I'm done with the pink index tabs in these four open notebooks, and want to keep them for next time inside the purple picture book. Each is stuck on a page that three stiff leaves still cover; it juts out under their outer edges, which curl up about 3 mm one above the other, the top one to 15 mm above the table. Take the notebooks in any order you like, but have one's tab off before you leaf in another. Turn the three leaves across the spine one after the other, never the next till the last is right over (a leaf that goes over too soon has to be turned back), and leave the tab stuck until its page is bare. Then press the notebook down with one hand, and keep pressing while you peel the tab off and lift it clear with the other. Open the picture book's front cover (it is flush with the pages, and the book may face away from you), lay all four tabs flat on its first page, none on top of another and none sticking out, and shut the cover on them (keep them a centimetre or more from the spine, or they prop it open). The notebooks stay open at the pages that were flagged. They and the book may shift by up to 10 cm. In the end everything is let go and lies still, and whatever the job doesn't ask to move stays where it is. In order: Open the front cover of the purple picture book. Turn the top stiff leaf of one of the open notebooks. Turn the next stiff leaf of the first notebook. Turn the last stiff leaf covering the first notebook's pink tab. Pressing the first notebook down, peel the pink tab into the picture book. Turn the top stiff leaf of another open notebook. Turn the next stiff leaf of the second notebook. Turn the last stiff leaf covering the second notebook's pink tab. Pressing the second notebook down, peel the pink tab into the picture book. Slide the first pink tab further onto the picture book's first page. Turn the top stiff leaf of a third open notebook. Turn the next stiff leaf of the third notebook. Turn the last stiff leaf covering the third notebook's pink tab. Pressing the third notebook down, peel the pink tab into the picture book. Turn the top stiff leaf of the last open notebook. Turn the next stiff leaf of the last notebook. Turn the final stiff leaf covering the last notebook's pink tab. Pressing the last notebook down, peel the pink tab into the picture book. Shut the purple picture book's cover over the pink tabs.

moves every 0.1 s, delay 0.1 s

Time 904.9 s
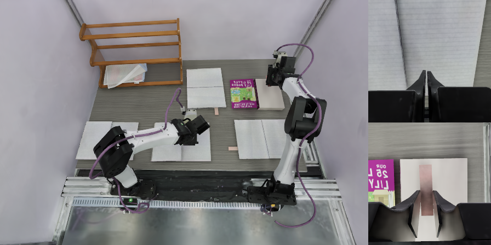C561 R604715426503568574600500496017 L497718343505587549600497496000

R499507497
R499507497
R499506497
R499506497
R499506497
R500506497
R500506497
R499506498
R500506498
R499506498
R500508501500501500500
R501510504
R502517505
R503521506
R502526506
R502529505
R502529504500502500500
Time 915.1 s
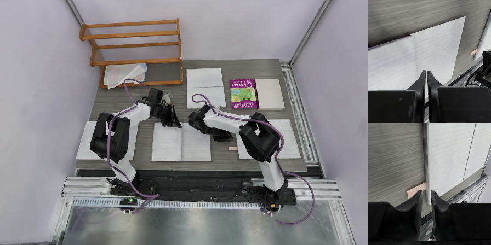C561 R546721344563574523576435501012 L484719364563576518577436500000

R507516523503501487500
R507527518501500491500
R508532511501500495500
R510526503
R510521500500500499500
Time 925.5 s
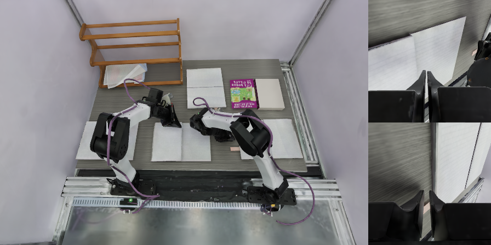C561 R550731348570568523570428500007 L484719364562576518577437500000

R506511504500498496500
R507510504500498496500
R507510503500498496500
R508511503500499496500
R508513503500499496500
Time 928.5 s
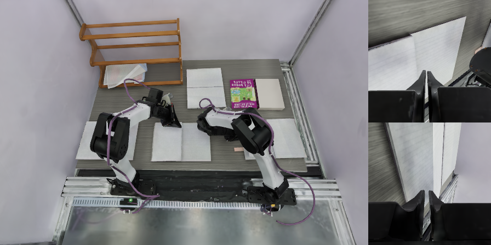C561 R563723348584550522551414500006 L484719364562576518577437500000

R499497502
hold
hold
hold
hold
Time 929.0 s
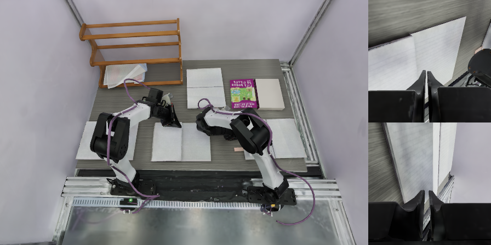C561 R562721348585548523549413501006 L484719364562576518577437500000

hold
R504498503500497500495
R509495505500494500495
R524485506499493499500
R538476506499494500500
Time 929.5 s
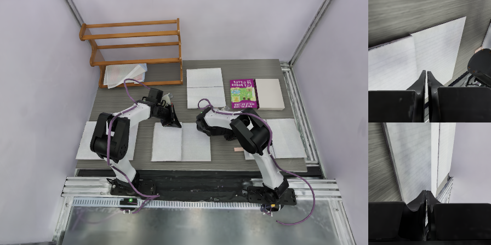C561 R563721349585547525548412504000 L484719364562576518577437500000

R547464509500495501500
R552459513502496502500
R555466515503496502500
R555474516503495502500
R558486515503495501500
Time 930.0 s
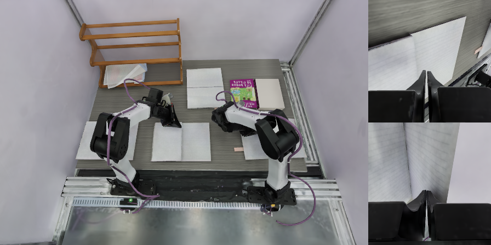C561 R581710350584548526548413505000 L484719364562576518577437500000

R560494515504496501500
R552502506503498501500
R543507500503501501500
R512507493502503504500
R486508486502504507500
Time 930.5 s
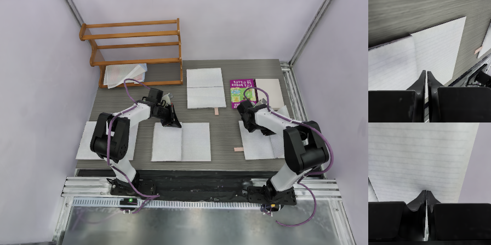C561 R603709348584550523550414505000 L484719364562576518577437500000

R457506485502504512500
R437507485502505517500
R424512489503505520500
R421518488502506522500
R422524487501506522500
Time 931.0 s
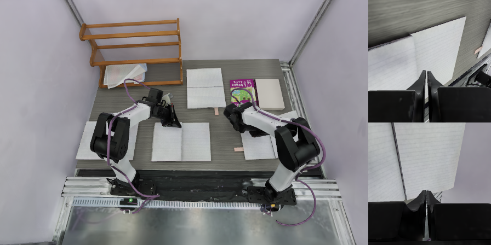C561 R585709347578558525559419504000 L484719364562576518577437500000

R423527488500505521500
R429528490500504519500
R434528493499503517500
R451522495499502513500
R465516497499502509500
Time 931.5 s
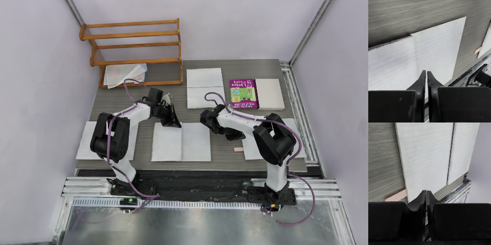C561 R558718345566570527572431504000 L484719364562576518577437500000

R481510497499502507500
R489506498499502505500
R493505497498502505500
R494504497498502504500
R494504497498501504500
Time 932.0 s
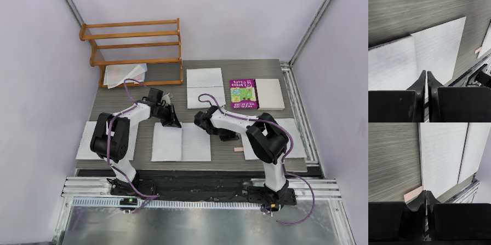C561 R553720345564572527574433504000 L484719364562576518577437500000

R494504498499501504500
R495504498499501504500
R496503499499501503500
R496502500
R497501501
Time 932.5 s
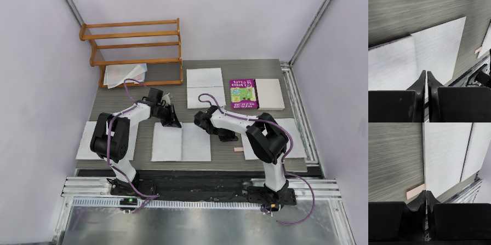C561 R552721344563574524576435504000 L484719364562576518577437500000

R498501502
R499501502
R499500502
hold
hold
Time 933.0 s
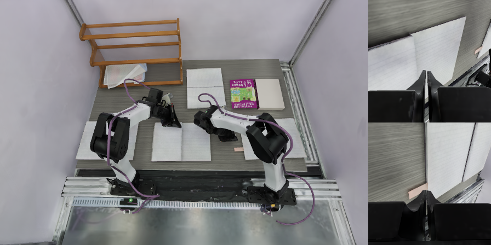C561 R551721345562575524576436504000 L484719364562576518577437500000

hold
R503503508503500498500
R505506515506501497500
R508514520506502494500
R510520524506502492500
R514524517504501492500
R517526508501500493500
R517520503501500495500
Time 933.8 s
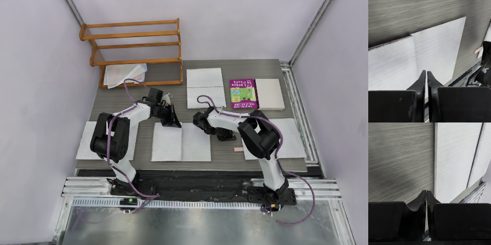C561 R552729349565572525574432502000 L484719364562576518577437500000

R517516499500499495500
R516512499500499495500
R515509500500499495500
R515508500499499495500
R515510499499499496500
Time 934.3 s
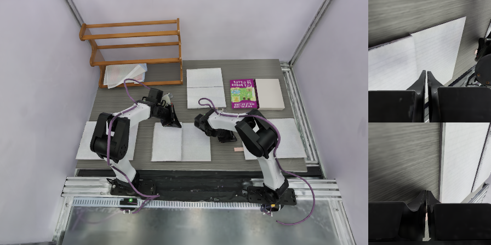C561 R553733349566571526573431501000 L484719364562576518577437500000

R515511499499500496500
R516513498499500496500
R516512498
R516512499500501498500
R517510499
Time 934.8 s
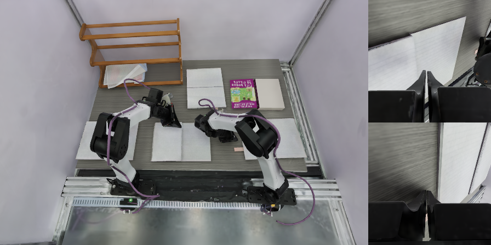C561 R555733349567569527571430503000 L484719364562576518577437500000

R518509499500502500500
R519507498
R520507498499503501500
R519505497
R518503496
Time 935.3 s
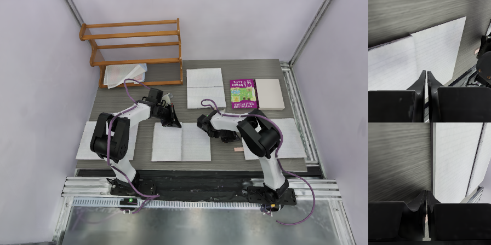C561 R558733350568568528570429502000 L484719364562576518577437500000

R518500494497502500500
R517497492496502499500
R517493491496502498500
R518489489496502498500
R517481492497502497500
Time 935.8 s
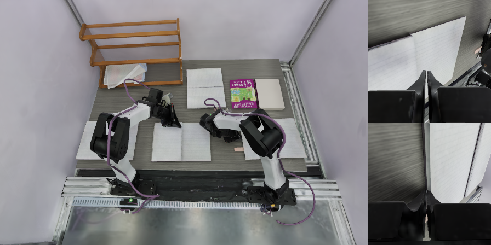C561 R561733349569568527570429502000 L484719364562576518577437500000

R516474494499502496500
R516470493499501489500
R516467493499500484500
R515470497500500481500
R515476500500499480500
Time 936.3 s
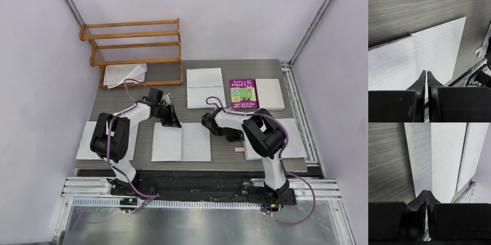C561 R564727348573564524566425501000 L484719364562576518577437500000

R513484499499498483500
R512488498499498487500
R510487498499498491500
R508488500500498493500
R507489500500498494500
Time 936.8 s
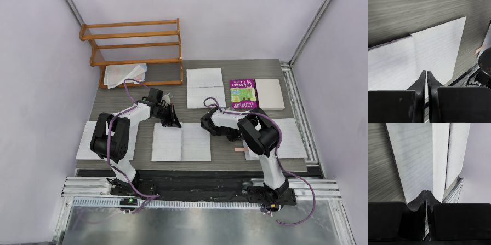C561 R565725348580556523557418501000 L484719364562576518577437500000

R506490500500498494500
R505492500500498495500
R503494500500499497500
R502497500
hold
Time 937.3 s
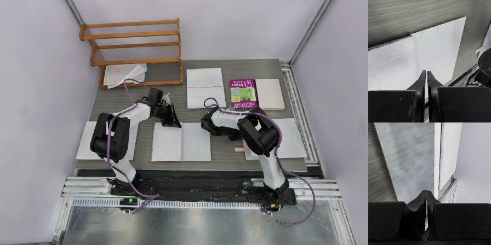C561 R567722348582552524553415502000 L484719364562576518577437500000

hold
hold
hold
R503496501499497500534
R507491503498495499534
R518480504498494499529
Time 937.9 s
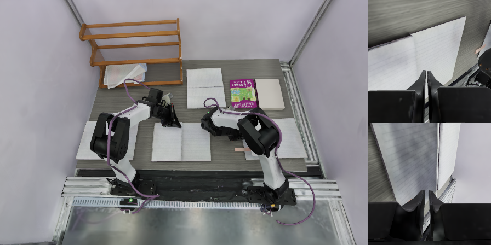C561 R567722348582551525552415502019 L484719364562576518577437500000

R529470505498495499500
R541463508500496500500
R549462512501496501500
R554470513501496500500 L505497502502501499500
R555478515501495500500 L511494504504503498500
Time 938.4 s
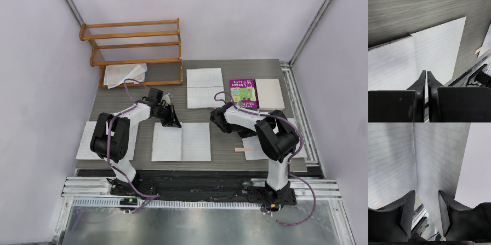C561 R579711349581552527552415505034 L484719364562576518577437500000

R556489515502495500500 L526487507510509496500
R557498514502496500500 L541480511517515493500
R549504509502497500500 L562473513527525490500
R540508506502498500500 L576467516536533486500
R518509504500496503500 L581470515541539484500
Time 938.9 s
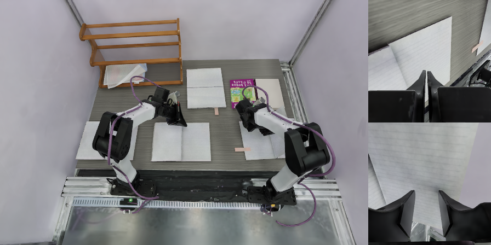C561 R601707349581553525553415505034 L494717365567572518574435483000

R501510502499493505500 L582473513544543482500
R482511503497486512500 L578479510544544482500
R470515501495480518500 L575482508544545482500
R457517500492470525500 L573485505543545482500
R450518499491463529500 L573487504543545482500
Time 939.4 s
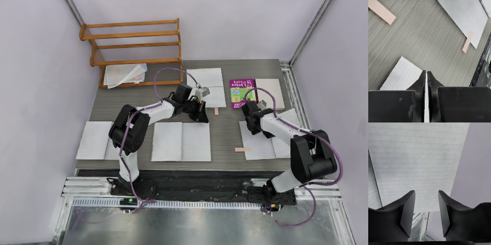C561 R601710348575559530557419515034 L521714367584554507542445428000

R445518497489456533500 L574491502542545482500
R441517497489452536500 L575495500540544482500
R439514497489449537500 L574501500536540483500
R437512496489448538500 L572506498531536486500
R438509495490448538500 L560508497523528489500
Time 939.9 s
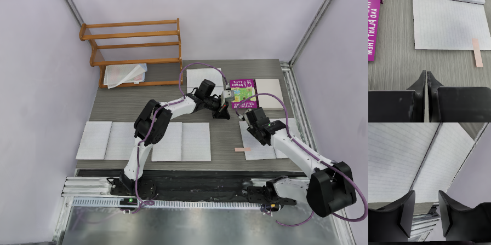C561 R586712344531583546566446553034 L548715370590541486493481402000

R440507492491448538500 L549507496516521492500
R441505489492448538500 L532503493510514495500
R440502487494447538500 L522498494506510496500
R440501487495448539500 L513495494503507496500
R440498489497449539500 L509493493502506496500
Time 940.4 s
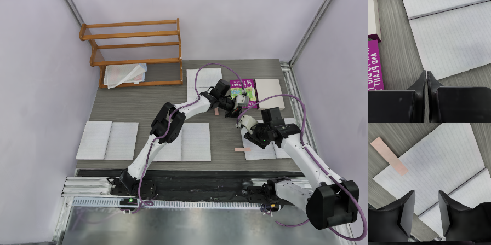C561 R572714341476590536546479586034 L563719372589538476474499403000

R443499493498454538500 L507495491501505497500
R446496497500458537500 L506495491501505497500
R451496501502466533500 L506495492501505497500
R457498502502473529500 L506495492500505497500
R465498503502482522500 L506496492500504498500
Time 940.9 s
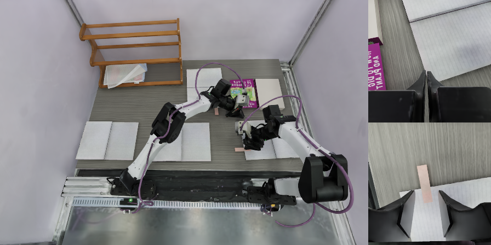C561 R558720337439579504508502600034 L563719372589537475473500404000

R473497504502488518500 L505497494500503498500
R478492506504493515500 L503499496
R481489506505495513500
R482488506505496512500
R483488506505496512500 L499500503
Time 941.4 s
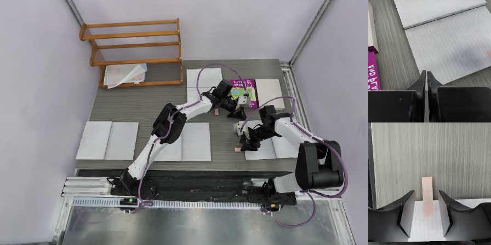C561 R555723336434575495499505600034 L565718370589535471469501405000

R484488507505497512500 L499500503
R484488507505497512500 L499499502
R485489506504498511500
R487491506504498510500
R490493505503499508500
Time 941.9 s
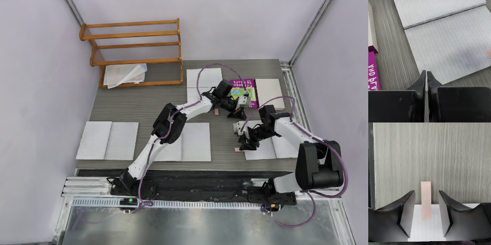C561 R552722336430571496497503600034 L565718370589535471469500405000

R493495503502499506500
R496497502501500503500
hold
hold
hold
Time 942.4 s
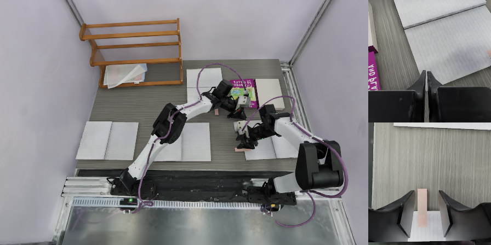C561 R550720338426567497495499600034 L565718370589535471469500405000

R502501499
R501501499
R501501499
R501501499
R501501499
R501501499
R501501499
R501501499
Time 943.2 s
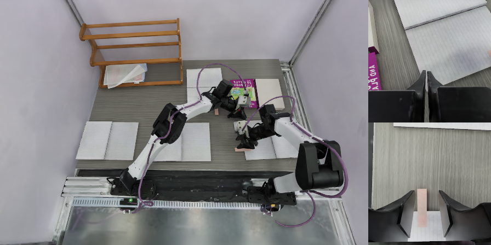C561 R550720338426567497495500600034 L565718370589535472469501405000

R501501499
hold
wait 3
R502504502501501499500 L502501500
R503507504503501500500 L504504499502501499500
R505516502503503500500 L508511495
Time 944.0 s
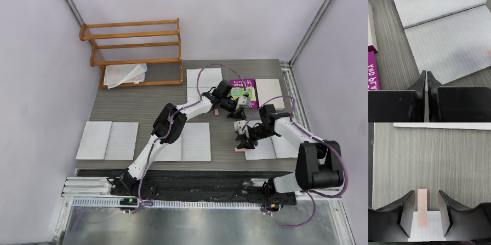C561 R550720338426567497496500600034 L565718370589535471469501405000

R506523499503503500500 L509518493502502499500
R507525495501504500500 L509521491
R506522497 L507525492
R506518500500502499500 L504529495
R505517500 L501531498
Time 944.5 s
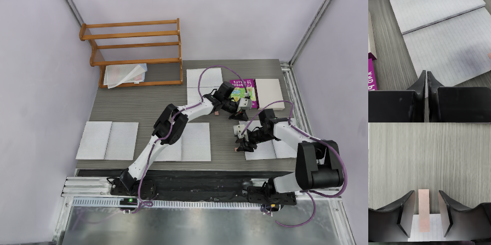C561 R550725337425567499497498600034 L567719368590534471468504406000

R505515498 L500529500498500503500
R505515496 L500527500498500503500
R505515495498502499500 L500526500498500503500
R505515494497502499500 L500523500
R505515493497502499500 L500522500
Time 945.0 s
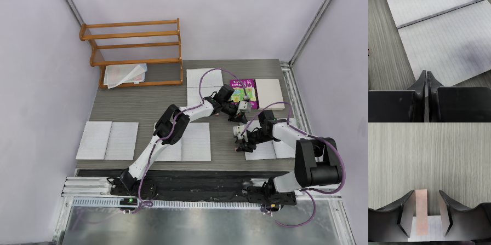C561 R550728337426567500497497600034 L567724367589534470467502406000

R505514493496501499500 L500522500
R505512493497501499500 L500521500
R505511494497501499500 L500521499
R505508495 L499521499498500503500
R505508495 L499520499498500503500
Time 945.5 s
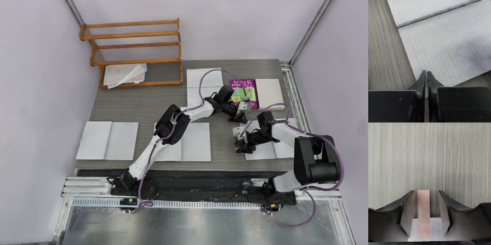C561 R550730337426567499497499600034 L567725367589534470467503406000

R505508495 L499519499498500503500
R505508495 L499519499498500503500
R504507496 L499516499
R502504498 L500509500
L500506500
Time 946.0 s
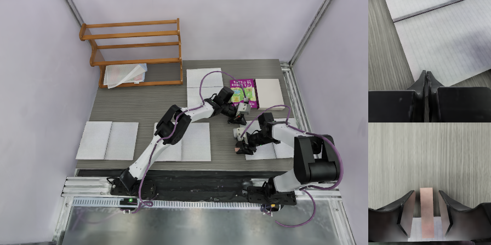C561 R551732335426567498499501600034 L567728367589535470467501406000

L500506500
L499506500
L499506499
L498506499
L499505499
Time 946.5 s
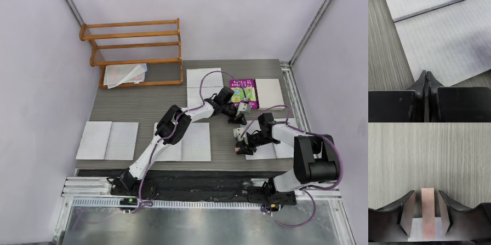C561 R552732335426567498499501600034 L567728367589535470467502406000

L499505499
L499505499
L498505499
L498505499
R500500500500500500477 L498505499
R500500501500500500477 L498505499
